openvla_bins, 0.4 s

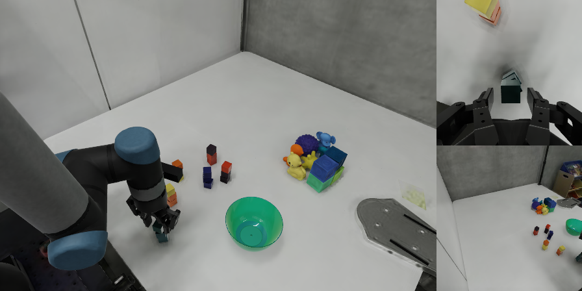R -157 205 698, -2 73 68, 93 26 -25, 47. Camera 707, 1 -73 -68

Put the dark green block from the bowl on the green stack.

128 104 105 128 128 128 153
